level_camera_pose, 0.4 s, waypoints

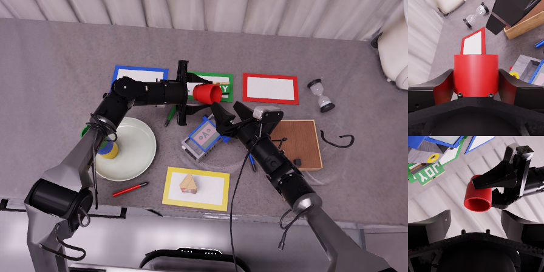R 64 595 304, -52 16 84, -73 -60 -34, 80. L 11 618 356, 87 43 24, -4 56 -83, 54. Camera 762, 1 94 35, 100 -1 0
R516649326448516584427440466080 L503655339587543524496556417054

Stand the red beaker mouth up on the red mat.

R516649326447516584427440466080 L506653337591535521500551414013
